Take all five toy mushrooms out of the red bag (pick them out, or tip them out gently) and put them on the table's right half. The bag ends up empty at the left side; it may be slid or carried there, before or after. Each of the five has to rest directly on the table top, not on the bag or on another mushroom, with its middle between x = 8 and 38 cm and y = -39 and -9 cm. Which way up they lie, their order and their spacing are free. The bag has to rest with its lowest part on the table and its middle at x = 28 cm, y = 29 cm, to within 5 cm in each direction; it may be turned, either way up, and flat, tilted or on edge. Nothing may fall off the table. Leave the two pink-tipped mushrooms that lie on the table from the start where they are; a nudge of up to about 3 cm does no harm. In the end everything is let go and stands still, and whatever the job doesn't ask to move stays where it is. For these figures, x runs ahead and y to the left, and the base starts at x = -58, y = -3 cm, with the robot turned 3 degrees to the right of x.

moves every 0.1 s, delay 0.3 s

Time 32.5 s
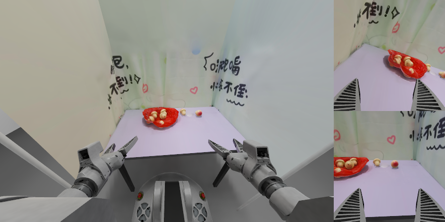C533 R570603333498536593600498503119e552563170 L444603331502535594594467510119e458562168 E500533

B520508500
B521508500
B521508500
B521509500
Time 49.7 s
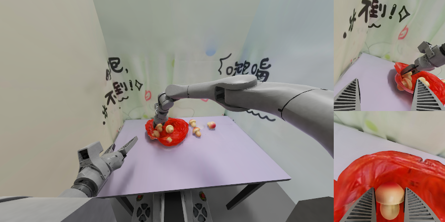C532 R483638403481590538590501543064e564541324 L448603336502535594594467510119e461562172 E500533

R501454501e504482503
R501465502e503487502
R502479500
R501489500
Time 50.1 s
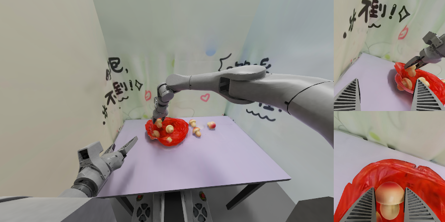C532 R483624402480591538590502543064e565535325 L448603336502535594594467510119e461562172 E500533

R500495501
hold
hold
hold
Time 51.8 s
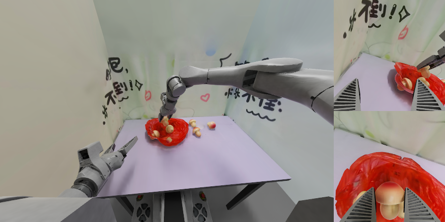C532 R499616394481591538590501543064e586531323 L448603336502535594594467510119e461562172 E500533

R569500473501503501490
R570504471501504500490
R566512470500503500490
R562519471
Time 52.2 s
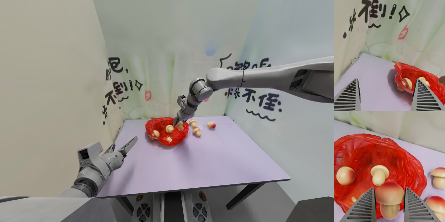C532 R526616382481591538591501541064e611529310 L448603336502535594594467510119e461562172 E500533

R550530476
R538538479
R521539486
R509536491
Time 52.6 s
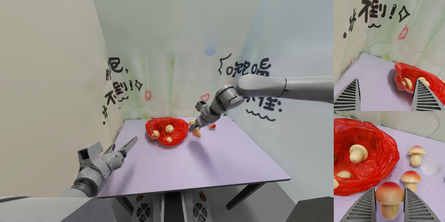C532 R551621372483590540592501539064e628532291 L448603336502535594594467510119e461562172 E500533

R502527496
R500520497
R499511499500501501524
R499506499500501501524
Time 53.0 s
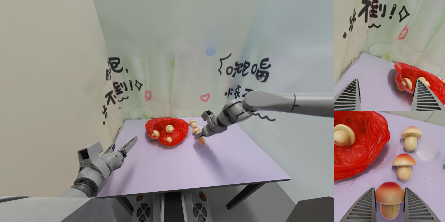C532 R559634368483590539592501538064e632537282 L448603336502535594594467510119e461562172 E500533

R500503499500500500523
R500503499500500500505
R500503499
R500503499
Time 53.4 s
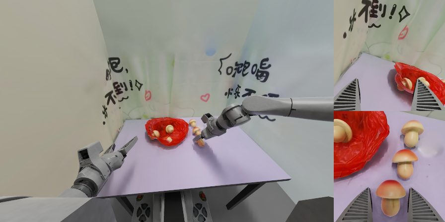C532 R559637368483590539593501537084e632538282 L448603336502535594594467510119e461562172 E500533

hold
hold
hold
hold
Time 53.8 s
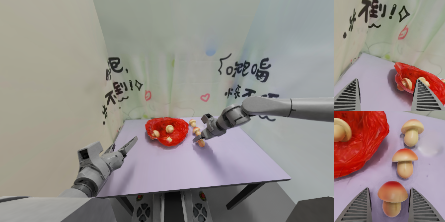C532 R559638367483590539593501537086e632538282 L448603336502535594594467510119e461562172 E500533

R499490500
R499480500
R485465509498501499500
R470456517497501498500
R450461528498500498500
R438473531497501498500
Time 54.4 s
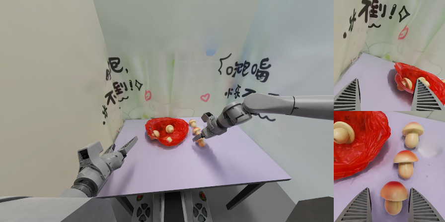C532 R557633367483591538593502537086e631537284 L448603336502535594594467510119e461562172 E500533

R431484533497501498500
R429489533497501498500
R435494528497501498500
R440495526498500498500
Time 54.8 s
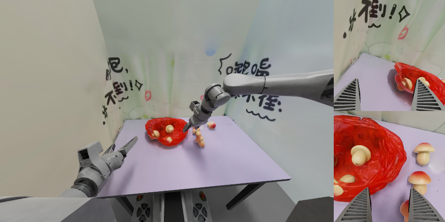C532 R538621376486593533594503534086e618530304 L448603336502535594594467510119e461562172 E500533

R457497517e453486522
R470499509499499499500e468483512
R484494508
R493494504
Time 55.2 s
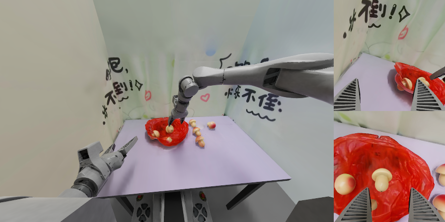C532 R515620387488595530595502532086e595527320 L448603335502535594594467510119e461562172 E500533

R499498500
hold
hold
hold
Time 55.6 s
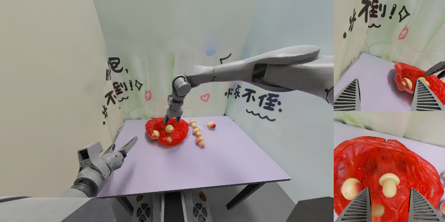C532 R509619389489595529595501533086e588524323 L448603335502535594594467510119e461562172 E500533

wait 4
R499506502
R498513504
R497525508500497499500
R496534510500496499500e485509504
R496536507499497499500e485510503
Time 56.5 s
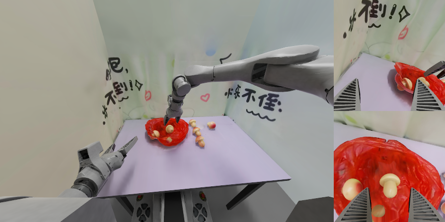C532 R509620389489595529595501532086e587524323 L448603335502535594594467510119e461562172 E500533

R494528509
R496524507
R498522504
R499515502500499500496
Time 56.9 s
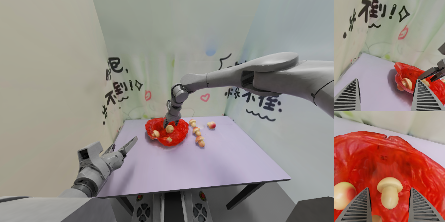C532 R507631393488595529594501535086e582528324 L448603335502535594594467510119e461562172 E500533

R499510500
R500506500500500499460
R501504501500500499460
R501502500500500500460
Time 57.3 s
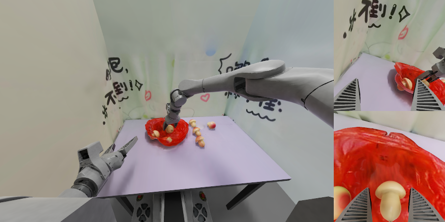C532 R506638395488595529593501536084e579532324 L448603335502535594594467510119e461562172 E500533

R501501499500500500460
R501495499500500500460
R500489500500500499460
R500474501
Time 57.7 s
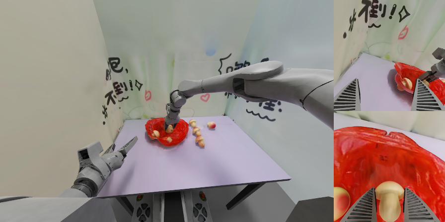C532 R506639395488595529594501535062e578533324 L448603335502535594594467510119e461562172 E500533

R499462500
R500455501
R501454501
R501465502
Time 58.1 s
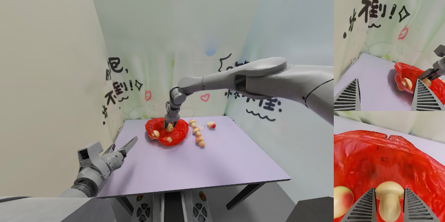C532 R506633395489595529594501535062e579529325 L448603335502535594594467510119e461562172 E500533

R501477502
R501489500
R501494501
R501498500
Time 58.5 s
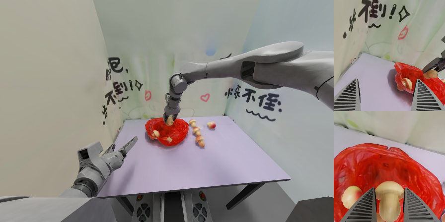C532 R506618395489595529594501535062e580522325 L448603335502535594594467510119e461562172 E500533

hold
hold
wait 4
R509500498500499500490
R517500496
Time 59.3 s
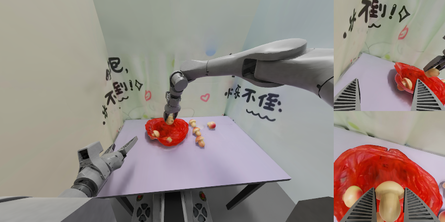C532 R506616395489595529594500535062e581520325 L448603335502535594594467510119e461562172 E500533

R536500495500497500490
R551501492500496500490
R564501490500495500490
R568500489500494500490
R570500488500494500490
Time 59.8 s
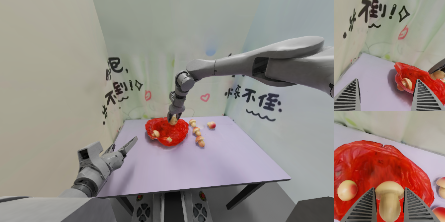C532 R516616393488595529592500539062e589520322 L448603335502535594594467510119e461562172 E500533

R570501487499494501490
R570505486499494501490e541515467
R569508487499494500490e537518466
R564522483498495500490
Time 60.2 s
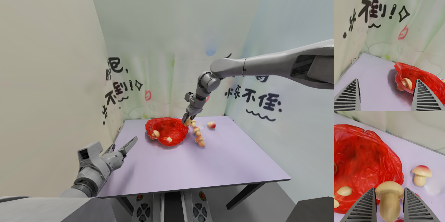C532 R542616389485595528588500547062e609520312 L448603335502535594594467510119e461562172 E500533

R558527484499496501490
R542533487
R529538491
R514536495
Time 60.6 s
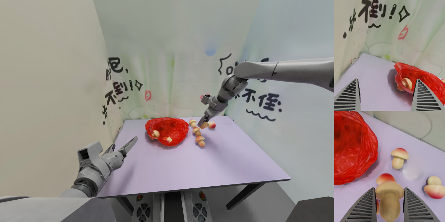C532 R569619386483595527583499555062e622525300 L448603335502535594594467510119e461562172 E500533

R506532497
R501524498
R500518498
R499511500499499500526
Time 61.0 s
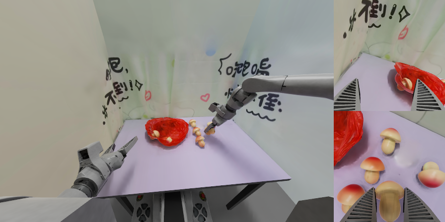C532 R579632383482595526583500556062e627530293 L448603335502535594594467510119e461562172 E500533

R500507500499499499526
R500504500500499499524
R501504498500500500505
R501504498
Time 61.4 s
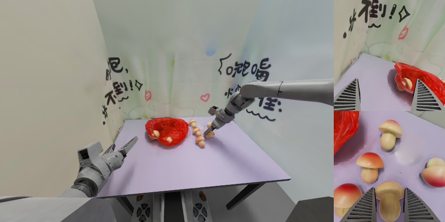C532 R579637383482595526583501556072e627532293 L448603335502535594594467510119e461562172 E500533

R501503499
R500503500
hold
hold
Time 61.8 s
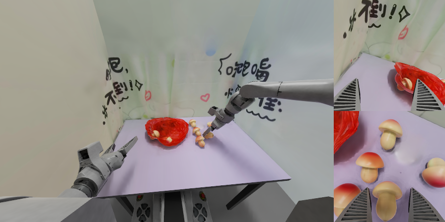C532 R579638383482595525583501556086e627533294 L448603335502535594594467510119e461562172 E500533

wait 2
R500491500500498499500
R499481500500497499500
R484466499501490496500
R470456499503484494500
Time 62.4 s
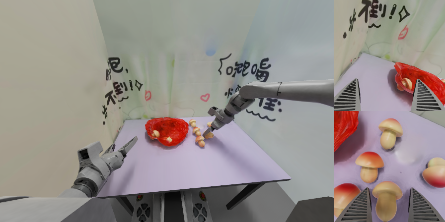C532 R580638383482595525583501556086e626532294 L448603335502535594594467510119e461562172 E500533

R449461499504478493505
R438472498503475491505
R432483496503473490500
R434489497503472490500
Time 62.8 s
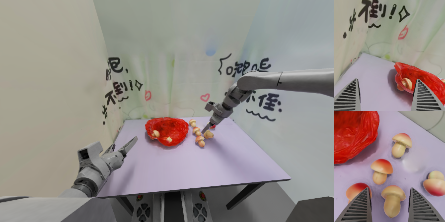C532 R572626382484596525572494569087e624527298 L448603335502535594594467510119e461562172 E500533

R437494495502472491500
R438497495502473491500
R437497495502472491500
R437497496502472490500
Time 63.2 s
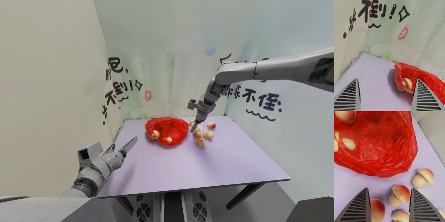C532 R547620381488596524541483590090e612520310 L448603335502535594594467510119e461562172 E500533

R436496496501472491500
R434496496501472491500
R431496496501472492500e440497513
R428497495501473492500e438503509
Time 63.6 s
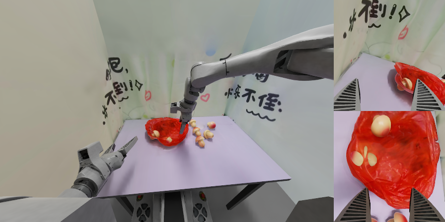C532 R523620379492597522501478598090e593514320 L448603335502535594594467510119e461562172 E500533

R434501492499478493500
R441501493499481494500
R458501496500488496500
R471501496500492498500
